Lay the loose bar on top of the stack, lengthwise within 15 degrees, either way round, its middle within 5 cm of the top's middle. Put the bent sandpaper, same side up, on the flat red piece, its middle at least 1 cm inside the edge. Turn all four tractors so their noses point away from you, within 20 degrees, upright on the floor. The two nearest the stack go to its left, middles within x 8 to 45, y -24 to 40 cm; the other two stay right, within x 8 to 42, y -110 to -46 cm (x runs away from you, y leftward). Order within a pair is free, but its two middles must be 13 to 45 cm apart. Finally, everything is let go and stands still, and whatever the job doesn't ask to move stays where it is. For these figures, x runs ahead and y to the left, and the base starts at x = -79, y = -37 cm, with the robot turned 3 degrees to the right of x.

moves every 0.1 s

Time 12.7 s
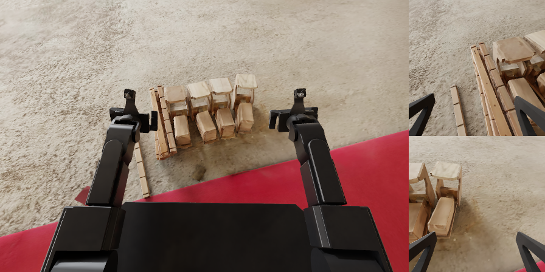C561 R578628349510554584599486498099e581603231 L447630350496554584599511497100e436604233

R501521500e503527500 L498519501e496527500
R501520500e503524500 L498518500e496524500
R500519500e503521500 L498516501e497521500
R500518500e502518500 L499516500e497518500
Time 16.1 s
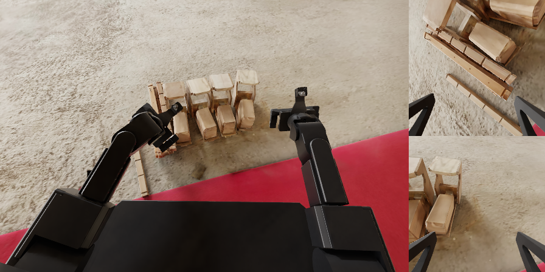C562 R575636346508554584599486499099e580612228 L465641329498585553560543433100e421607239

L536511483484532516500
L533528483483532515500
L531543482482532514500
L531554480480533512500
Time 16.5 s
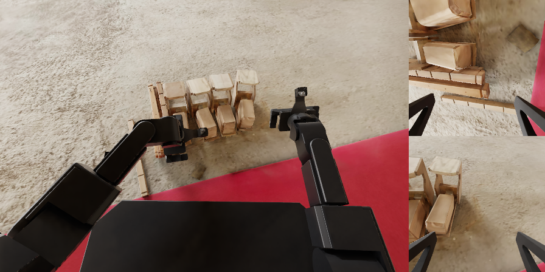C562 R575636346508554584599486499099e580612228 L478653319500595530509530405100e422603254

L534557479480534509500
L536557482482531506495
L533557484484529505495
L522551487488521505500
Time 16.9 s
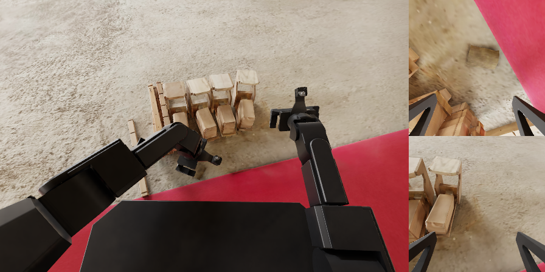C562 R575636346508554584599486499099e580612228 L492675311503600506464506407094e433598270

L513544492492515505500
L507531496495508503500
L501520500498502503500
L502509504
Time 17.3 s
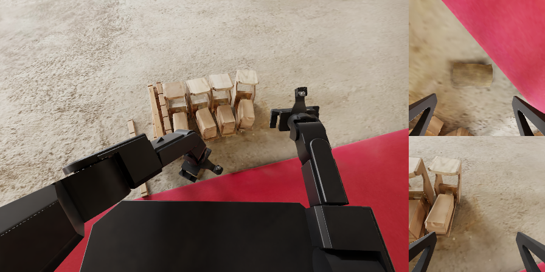C562 R575636346508554584599486499099e580612228 L493687308500600498455499411094e442595277

L503502504
L508498505
L509497505
L509497505
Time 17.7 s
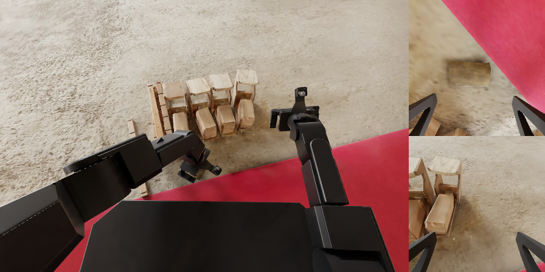C562 R575636346508554584599486499099e580612228 L492688308500600498455498411094e442595277

L509497505
L507498504
L503500502
hold
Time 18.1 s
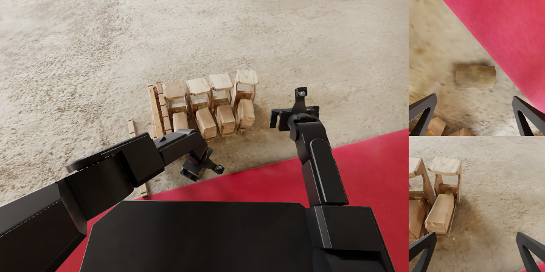C562 R575636346508554584599486499099e580612228 L494687309500600499454499411094e443595278

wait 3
L501504499
L502507499
L503509498
L502509498
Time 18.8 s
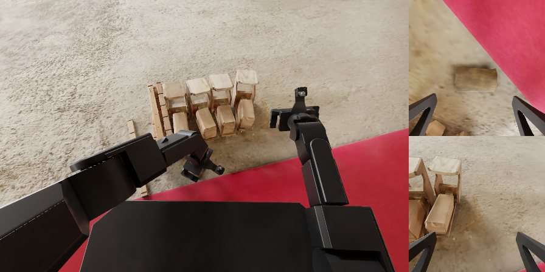C562 R575636346508554584599486499099e580612228 L495688309500600499455500411094e445595278

L501507499
L501507500
L502507500500501500500
L502507500
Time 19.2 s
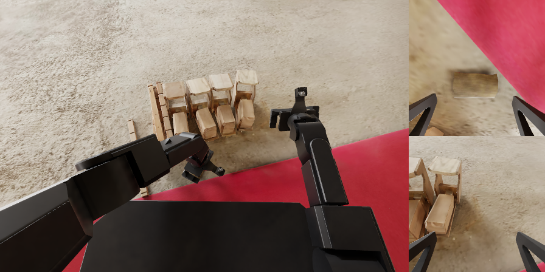C562 R575636346508554584599486499099e580612228 L496691308501600499454500411094e448595279

L501507500
L500508500
L501507500
L500507500
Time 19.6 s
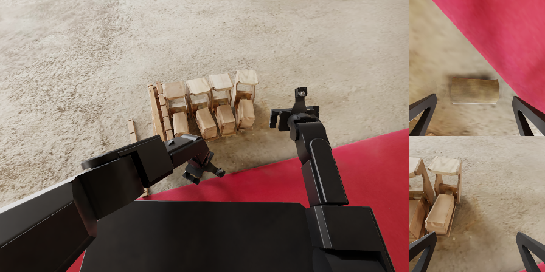C562 R575636346508554584599486499099e580612228 L496694308500600499454499411094e450595279

L500507501
L499506500
L499505500
L500506501
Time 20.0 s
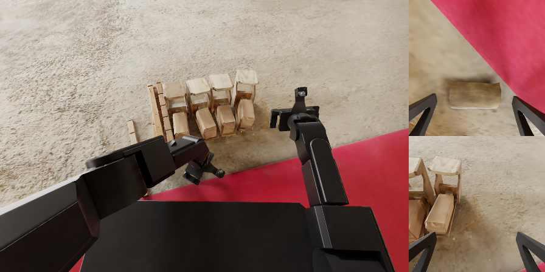C562 R575636346508554584599486499099e580612228 L496696308501600499454500411094e452595279

L500506501
L500506500
L499506500
L499506500
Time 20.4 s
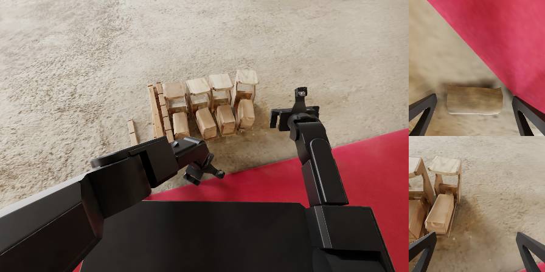C562 R575636346508554584599486499099e580612228 L496698308501600499454499411094e455594280

L499506501
L500500500
L500500500500500500500
L502501498
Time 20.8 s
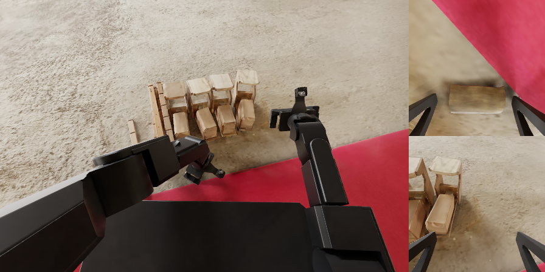C562 R575636346508554584599486499099e580612228 L497698309500600499453500412094e456594280

hold
L500501499500500499462
L499501499500500499462
L500501499500500500477
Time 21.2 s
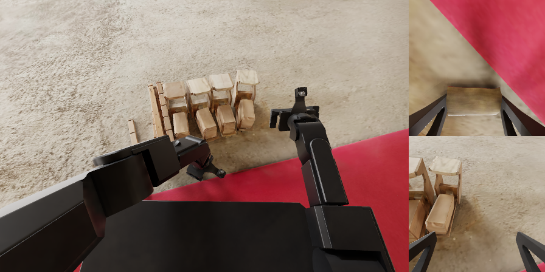C562 R575636346508554584599486499099e580612228 L498698309501600500453500412063e456594280

L499502499499500500494
L499502498499500500494
L497502500500499501494
L499502500500500500504
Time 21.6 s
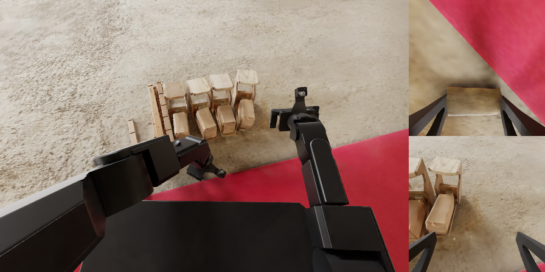C562 R575636346508554584599486499099e580612228 L498698309501600499453500412063e456594280

L500502499500500500490
L499502499
L499502499500500500504
hold
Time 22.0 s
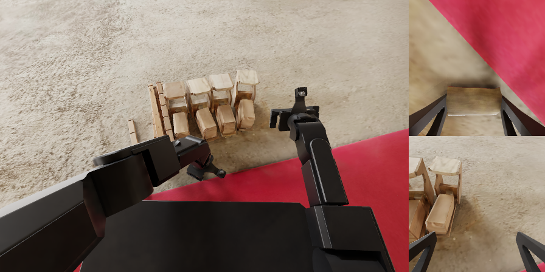C562 R575636346508554584599486499099e580612228 L498698309501600499453500412063e455594280

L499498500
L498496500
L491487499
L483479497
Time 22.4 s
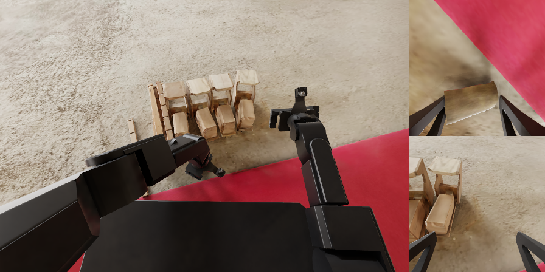C562 R575636346508554584599486499099e580612228 L495693309499600499453499412058e449594279

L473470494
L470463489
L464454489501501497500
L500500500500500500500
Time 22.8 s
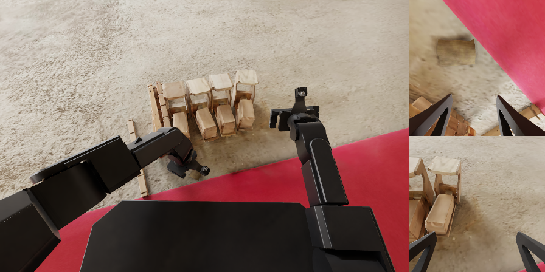C562 R574636346508554584599486499099e580612228 L480681306499600499454499411055e429595273

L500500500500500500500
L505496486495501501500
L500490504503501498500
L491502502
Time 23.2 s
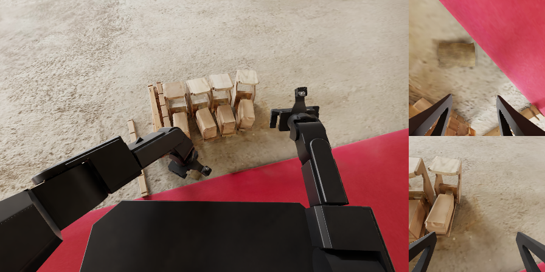C562 R575636346508554584599486499099e580612228 L483680305499600496453496412055e429595273

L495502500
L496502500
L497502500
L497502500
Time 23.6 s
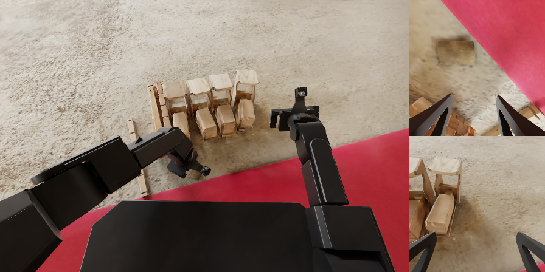C562 R575636346508554584599486499099e580612228 L482680305499600497453496412055e429595273

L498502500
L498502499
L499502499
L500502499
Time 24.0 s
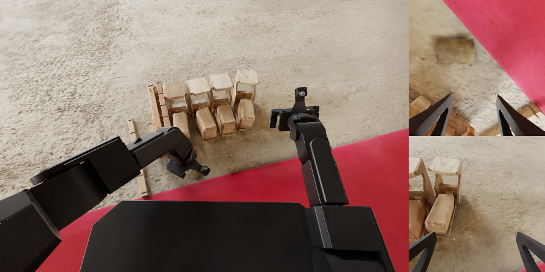C562 R575636346508554584599486499099e580612228 L481680305498600497453496412055e429595273

L501502499
L501502499
L506501501
L512501503
L521503507501501499514
L530504510502502498514
L530507509502502498524
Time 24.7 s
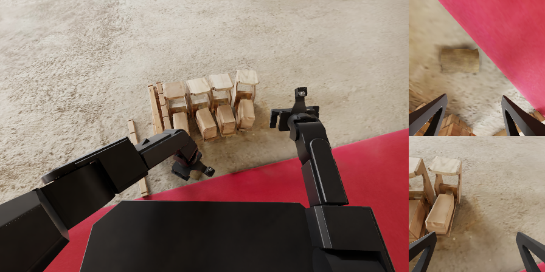C562 R575636346508554584599486499099e580612228 L487683305499600498453498412072e434596274

L523509512503502500518
L512510509502501501517
L506510505501501500509
L503505505501501500505
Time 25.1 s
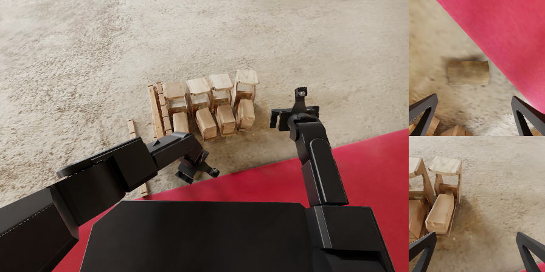C562 R575636346508554584599486499099e580612228 L490687306499600500452499412092e439596276

L504500506
L507497507
L508496507
L508496507
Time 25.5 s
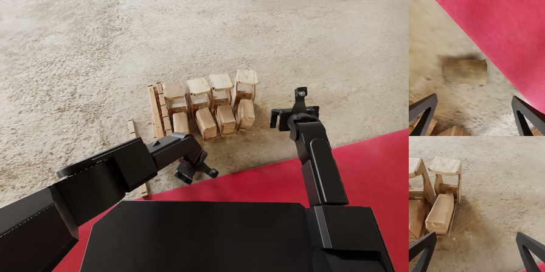C562 R575636346508554584599486499099e580612228 L489688306498600500453499412093e439596276

L508496507
L506497506
L503499503
hold
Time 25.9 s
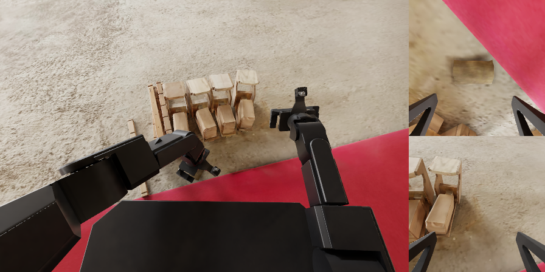C562 R575636346508554584599486499099e580612228 L491687308499600501452500412093e440595277

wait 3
L504500499499497500500
L508499498499495500500
L513502497499493499500
L513506494498492498500
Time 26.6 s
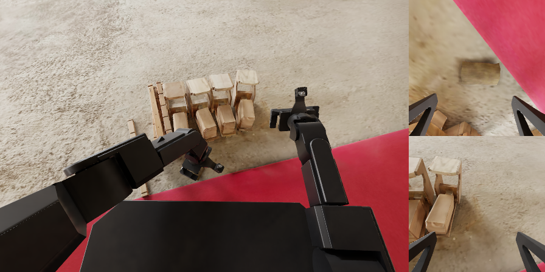C562 R575636346508554584599486499099e580612228 L494685310499600501457501410093e443596277

L508512490497494499500
L503515488497496500500
L499512490497498501500
L499508492
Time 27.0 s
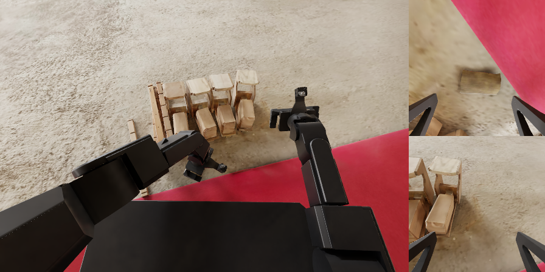C562 R575636346508554584599486499099e580612228 L496688309499600499462499408093e446597276

L499505494
L499504495
L500504495
L500504495
L500504495
L500503496
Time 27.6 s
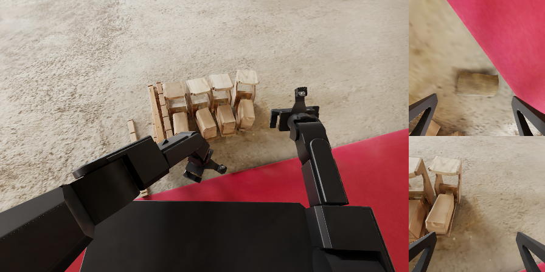C562 R575636346508554584599486499099e580612228 L496689308499600498462498408093e446597276

L500502498
hold
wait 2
L500504499500499499500
L500507499500497499500
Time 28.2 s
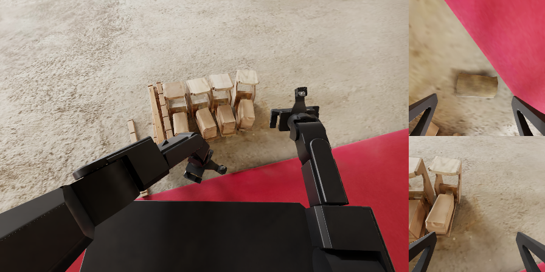C562 R575636346508554584599486499099e580612228 L496689307500600499463499407093e446597275

L499509498500497500500
L498510497499497501500
L499508497499497501500
L500508499
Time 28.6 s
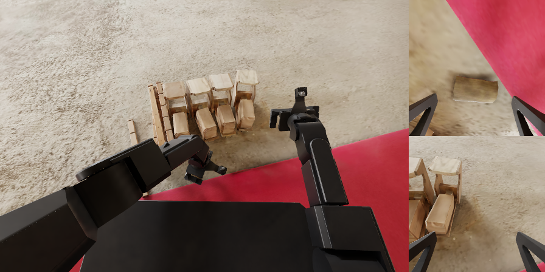C562 R575636346508554584599486499099e580612228 L496692307500600499466498406093e447598275

L499509499
L498508499500499501500
L497507500
L498508500
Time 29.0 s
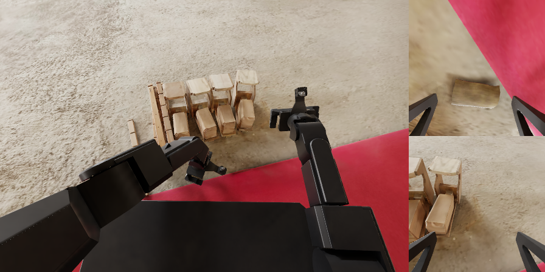C562 R575636346508554584599486499099e580612228 L496694307500600499468499405093e449598275

L499508499
L499507500
L498506502
L497506503
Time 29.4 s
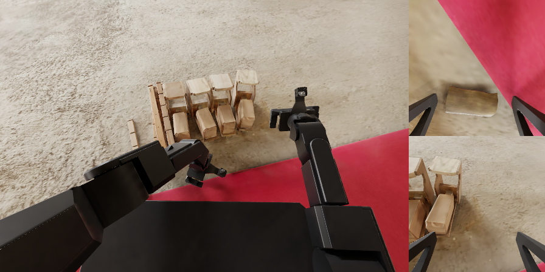C562 R575636346508554584599486499099e580612228 L497697305500600498468498405093e451598275

L497505504
L498505503
L500500500500500500500
L500500500
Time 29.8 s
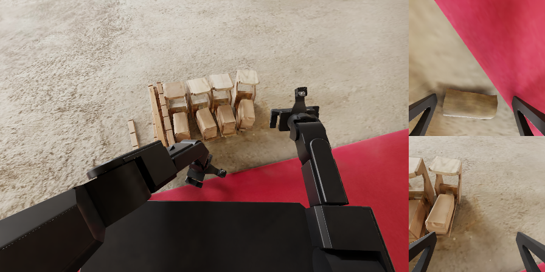C562 R575636346508554584599486499099e580612228 L497698305500600498467498406094e452598276

hold
L498501500
L498501500499500500462
L498501500500500500462
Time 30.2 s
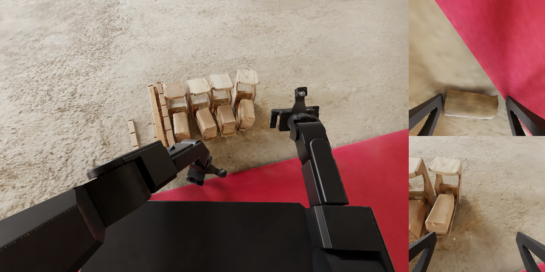C562 R575636346508554584599486499099e580612228 L497698305500600498467498406071e452598276

L498501502500500500477
L499501500500500500494
L499501501500500500494
L500501500500500500494
L500501501500500500504
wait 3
L499499501
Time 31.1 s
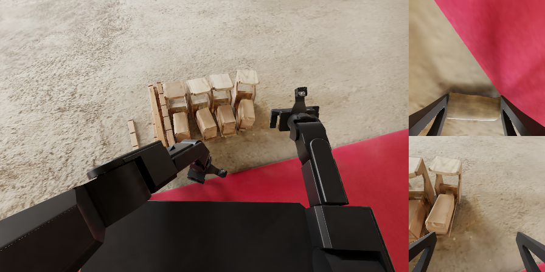C562 R575636346508554584599486499099e580612228 L497697305500600498467498405063e452598276

L499499500
L498497501
L496497501
L491494501
